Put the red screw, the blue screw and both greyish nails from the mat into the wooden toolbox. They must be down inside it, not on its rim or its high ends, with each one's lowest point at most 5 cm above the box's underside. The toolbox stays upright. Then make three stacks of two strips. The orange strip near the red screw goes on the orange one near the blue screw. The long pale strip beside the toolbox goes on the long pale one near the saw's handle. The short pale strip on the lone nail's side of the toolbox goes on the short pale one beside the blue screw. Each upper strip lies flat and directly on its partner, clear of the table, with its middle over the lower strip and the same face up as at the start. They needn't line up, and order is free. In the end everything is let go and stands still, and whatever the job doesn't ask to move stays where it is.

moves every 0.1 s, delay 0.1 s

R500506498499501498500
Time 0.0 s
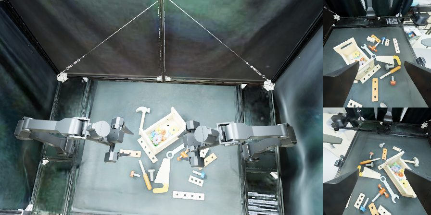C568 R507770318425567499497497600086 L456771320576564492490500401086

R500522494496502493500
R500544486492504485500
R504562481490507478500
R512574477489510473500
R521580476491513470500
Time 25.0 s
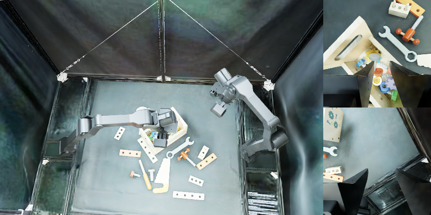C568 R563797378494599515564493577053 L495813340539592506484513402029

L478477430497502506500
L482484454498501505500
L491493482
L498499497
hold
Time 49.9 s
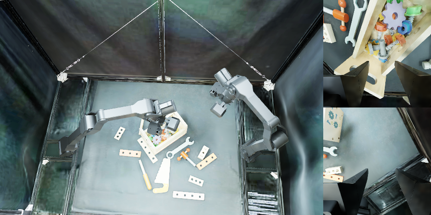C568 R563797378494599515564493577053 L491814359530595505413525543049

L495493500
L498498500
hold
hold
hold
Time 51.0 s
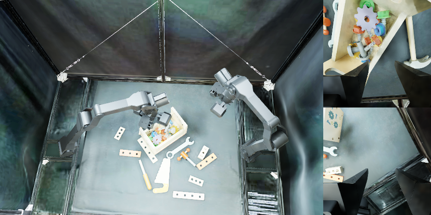C568 R563797378494599515564493577053 L471820369512599495412513545049

L410525520479505518500
L417517508478503513500
L435509499481502508500
L461504497487501504500
L484502497494500502500
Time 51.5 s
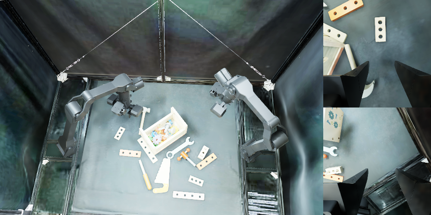C568 R563797378494599515564493577053 L436827375492593463412511546049

L496500499
hold
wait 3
L498506483496500504500
L491518451489500512500
L487520442488500514500
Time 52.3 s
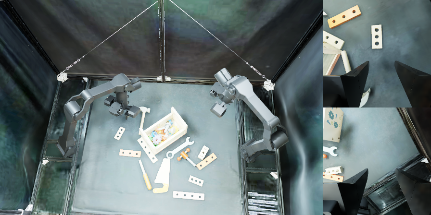C568 R563797378494599515564493577053 L434829366486589457411508546049

L490511467493500508500
L497503493
hold
hold
hold
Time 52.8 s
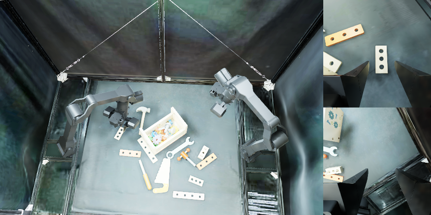C568 R563797378494599515564493577053 L431832358480585451411505545049

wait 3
L500505500500500502500
L500510499499500503500
L500513500499500503500
L500513500499499503500
L500512500
L501511500
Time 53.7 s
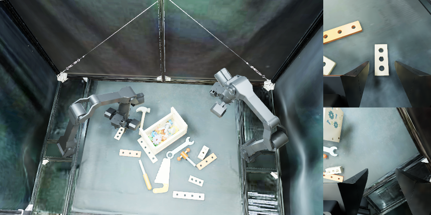C568 R563797378494599515564493577053 L431837357476583450410501544049

L500509501
L500506500
L500504501
L500503500
L500502501499501500494
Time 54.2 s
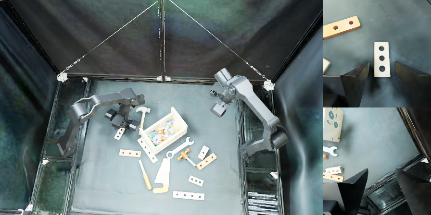C568 R563797378494599515564493577053 L431840357476583450410501544049

L500500501499500500494
L501500501500500500488
L501500500500500500488
L501500500500500500494
L500501500500500500488
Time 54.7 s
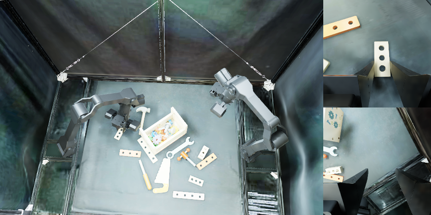C568 R563797378494599515564493577053 L431840357476583450411501545029

L501500500500500500488
L500500500500500500488
L499501500500500500488
L499501500500500500494
L499500500500500501494
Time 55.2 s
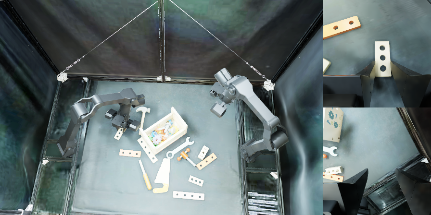C568 R563797378494599515564493577053 L431840357476583450410502545025

L500496500500500500494
L500493500500500500504
L501490500501497501500
L500488500502494502500
L500487500503490503500
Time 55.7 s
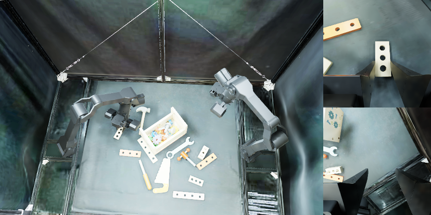C568 R563797378494599515564493577053 L431837357476583450409499541025

L500487500504488504500
L501487500505487505500
L501488500505486505500
L501493500503492503500
L500497500501497500500
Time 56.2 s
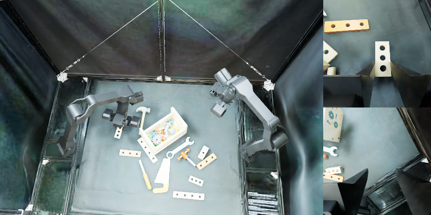C568 R563797378494599515564493577053 L431832357479585452403489521025

hold
hold
hold
hold
L503496501501499499500
L511489505505496498500
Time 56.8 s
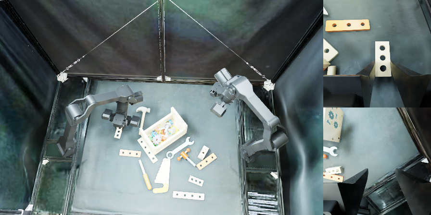C568 R563797378494599515564493577053 L431832357480585452403490522025

L521477508510492495500
L528464510513487492500
L531453510515483489500
L532444508515481486500
L530438506513480485500
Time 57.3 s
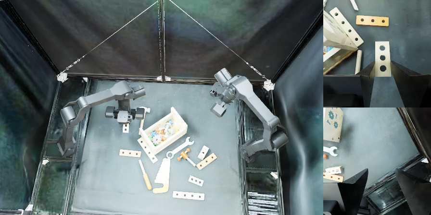C568 R563797378494599515564493577053 L445813362503595470400502498025

L525435502511480484500
L519435498508481483500
L513442497506484484500
L508455496503488488500
L504472496502493492500
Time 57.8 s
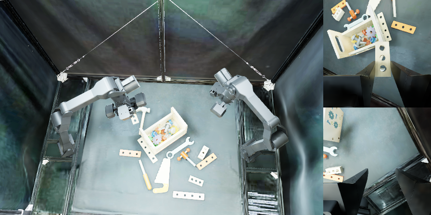C568 R563797378494599515564493577053 L454784361533594489409529471025

L500489498500497497500
L499498500
hold
hold
hold
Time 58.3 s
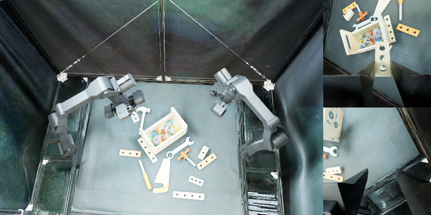C568 R563797378494599515564493577053 L454782361536593490410531469025

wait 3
L502500500
L508503499500498500500
L516505497499496499500
L524508496498494499500
L531511494497492498500
L538513490496491497500
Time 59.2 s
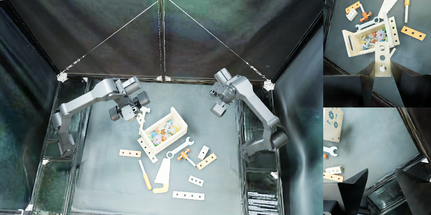C568 R563797378494599515564493577053 L463785359537592491413531462025

L543516487495489497500
L546519482494488497500
L549521478493488497500
L552523472492488497500
L552525467491487496500
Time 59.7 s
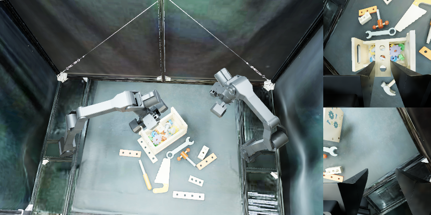C568 R563797378494599515564493577053 L486796349543590490424530442025

L551527462490486496500
L548529459489486496500
L545529454489487496500
L541530452488488497500
L537530450488488497500
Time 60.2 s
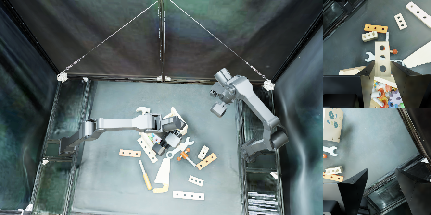C568 R563797378494599515564493577053 L509812326551585486441522422025

L532528450488489497500
L527527452488490498500
L522525455489491498500
L517523458489492498500
L513520464490493499500
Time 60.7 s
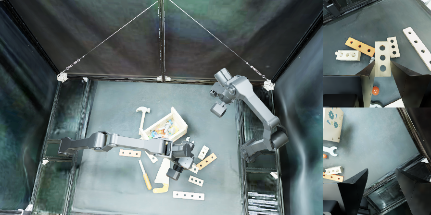C568 R563797378494599515564493577053 L521826303557580480457508410025

L510515471492495499500
L507510478495496500500
L504506488497497500500
L502501495
hold
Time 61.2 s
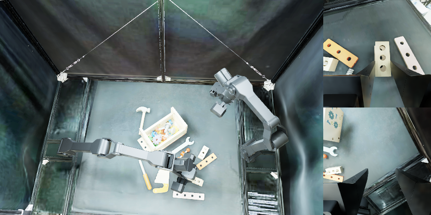C568 R563797378494599515564493577053 L523832293558578477462501407025

hold
hold
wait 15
L500505500
L500511501
L500512501
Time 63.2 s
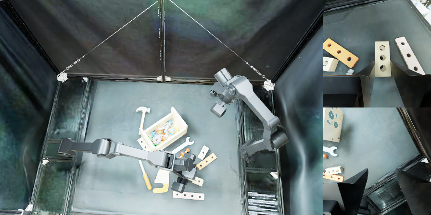C568 R563797378494599515564493577053 L524834293558578477463501407025

L500511501
L500509501
L500507500
L500505500
L500504501
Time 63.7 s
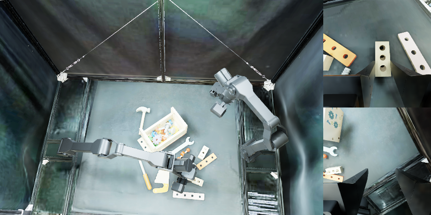C568 R563797378494599515564493577053 L524837293558578477463501407025

L500503500500500500516
L500502500500500500516
L499501500500500500511
hold
hold
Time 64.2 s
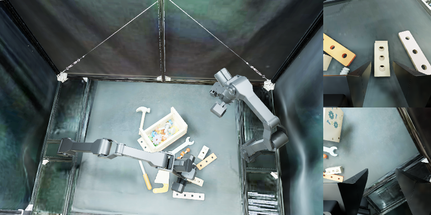C568 R563797378494599515564493577053 L523838293558578477463501407041

hold
hold
L500496500
L500493501
L499489500
L498487499
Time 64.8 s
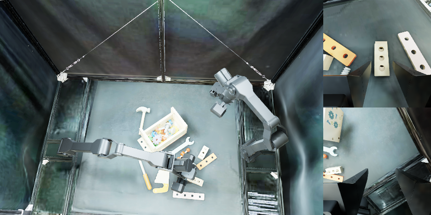C568 R563797378494599515564493577053 L523836293558578477463501407041

L497487499500500500540
L496488499500501500540
L494489498500501500531
L493490499500500500509
L496494499
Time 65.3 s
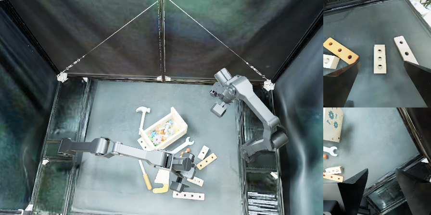C568 R563797378494599515564493577053 L521830293558578477462501407084

L499498501
hold
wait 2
L496498495500501501500
L483492482501504503500
L463483463502508505500
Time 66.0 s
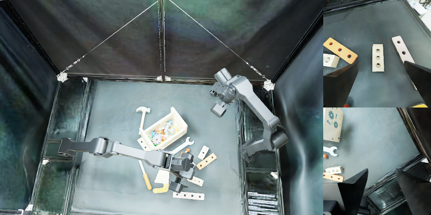C568 R563797378494599515564493577053 L519829291556579477461501408084

L443475449504512507500
L424470442505514509500
L407468444507517510500
L392468451508519511500
L381469463509520511500
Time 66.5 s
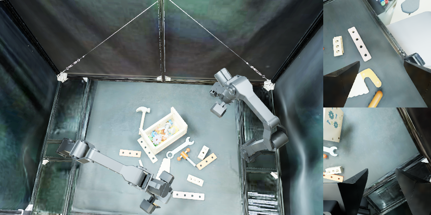C568 R563797378494599515564493577053 L479812264537589472438501421084

L375473479510520511500
L377477497511520510500
L386483512512520508500
L399487522511519506500
L414492529510517505500
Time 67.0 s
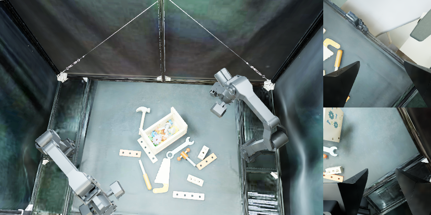C568 R563797378494599515564493577053 L421799264515597481415502447084

L433495530509513504500
L453498526507510503500
L473500517504506502500
L490500507502503501500
L497500501
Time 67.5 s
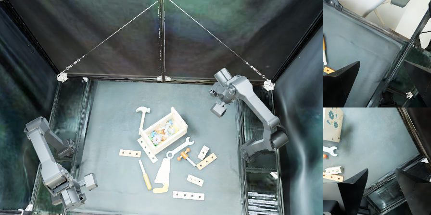C568 R563797378494599515564493577053 L400796274508599488408503461084

hold
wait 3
R498501500500498499500
R492501500501493498500
R485502499502486497500
R477503497503478496500
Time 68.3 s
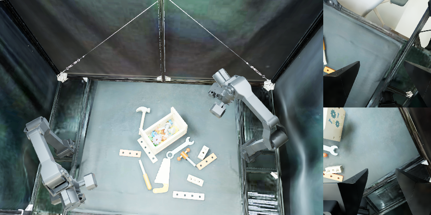C568 R559797378494599515556491582053 L400796274508599489408503461084

R469504494503471495500
R463506492504466494500
R458507487504461493500
R453508481505456493500
R449509474506453493500
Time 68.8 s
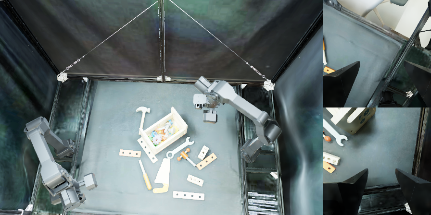C568 R540800373494598516496483599053 L400796274508599489408503461084

R448510468507451492500
R447511462507449492500
R449512455508449492500
R452513449508449492500
R456514444508450492500
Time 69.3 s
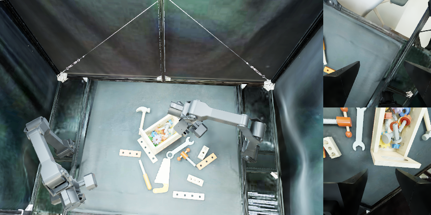C568 R512806354490597520420480557053 L400796274508599489408503461084

R462514442508452493500
R468514442508455494500
R474513443508459494500
R480512446508463495500
R486511452507468496500
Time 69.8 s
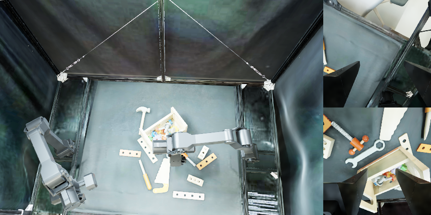C568 R496813324485596522402489482053 L400796274508599489408503461084

R490509461505474497500
R494506471504482498500
R497504484503490498500
R499502494501496499500
hold
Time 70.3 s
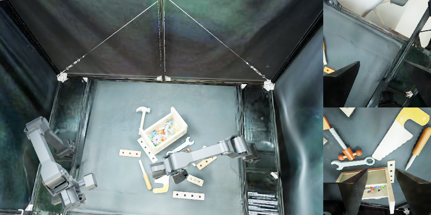C568 R493816311483596523411494455053 L400796274508599489408503461084

hold
hold
hold
R489508505501497500500
R465528518502492500500
R449546530503488499500
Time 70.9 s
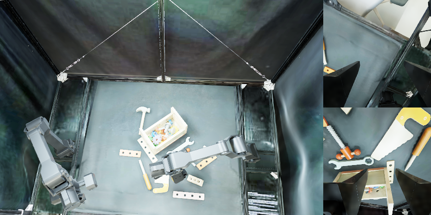C568 R487820314482596523413495451053 L400796274508599489408503461084

R457543528503490499500
R480521514502495499500
R495504502
R499499499
hold
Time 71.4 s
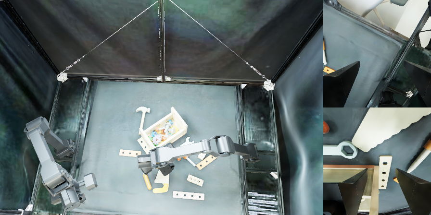C568 R477832321481596523418498442053 L400796274508599489408503461084

hold
hold
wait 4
R498504498
R496506498
R495509498
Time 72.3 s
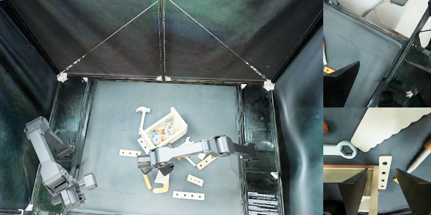C568 R476833320482596523418498443053 L400796274508599489408503461084

R495509498
R496509498
R497509498
R498510499
R499511499
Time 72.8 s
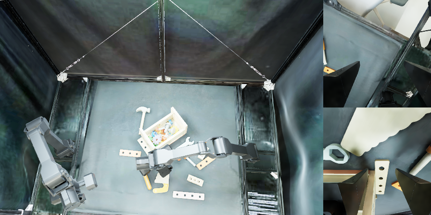C568 R474838320481595523418498443053 L400796274508599489408503461084

R500509499
R500506500
R500503500
R500502500
R501501499499500500494
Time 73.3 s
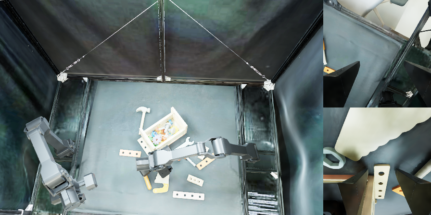C568 R474840319481595523418498443053 L400796274508599489408503461084

R501501500500500500494
R501501500500500499488
R501501499500500499488
R500501500500500500488
R500501500499500500488
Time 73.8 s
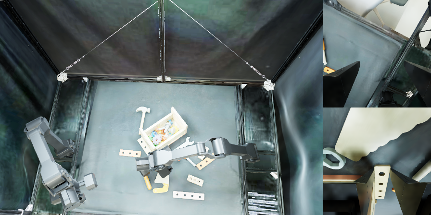C568 R474840319481596523418498443031 L400796274508599489408503461084

R500500501500500500488
R500501501500500500488
R500500500500500500488
R501501500500500500494
R500500499500500500494
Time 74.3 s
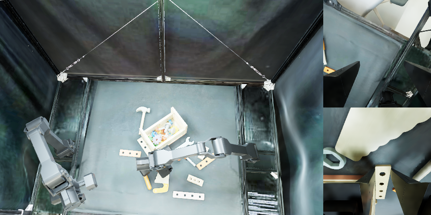C568 R474840320481596523418497443025 L399796274508599489408503461084

R500497499500500500494
R499493499500500500504
R500489499
R499486498
R498485497
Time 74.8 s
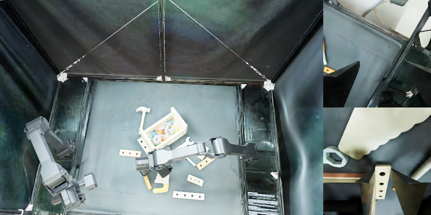C568 R475838319482596523418499443025 L399796274508599489408503461084

R499485495
R499485495
R499486493
R498488491
R498488491
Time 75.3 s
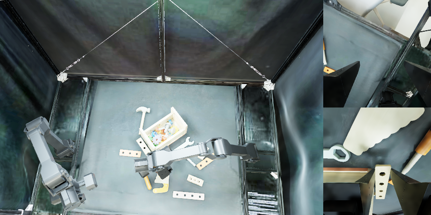C568 R474832316482596523418498443025 L399796274508599489408503461084

R498489490
R498490490
R498494494
R499497498
R499498501
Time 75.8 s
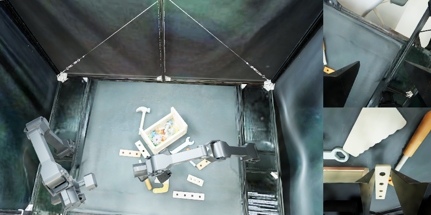C568 R473829312482596523418498443025 L399796274508599489408503461084

R499498501
R499498500
hold
R499498500
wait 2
R504499491
R516499470499499500500
R533500445498498499500
R551502427498497499500
R566503422499496499500
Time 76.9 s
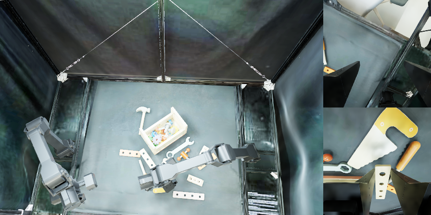C568 R485828294481596521419498441025 L399796274508599489408503461084

R577503427499496499500
R581504440500497499500
R575504457500497500500
R560504473
R538503487
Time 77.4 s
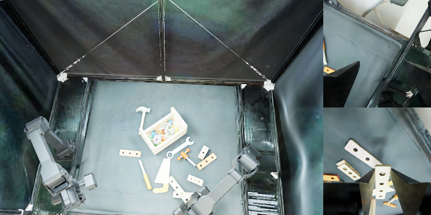C568 R521829266480596521423498436025 L399796274508599489408503461084

R515502496
R503501500
hold
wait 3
R502504499
R503506496
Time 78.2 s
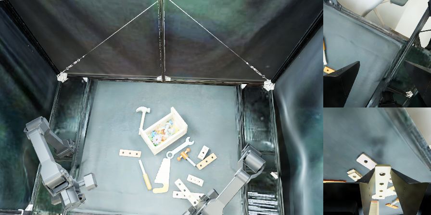C568 R525829265480596521423497437025 L399796274508599489408503461084

R504509495
R504510496
R502511497
R501511497
R501511498
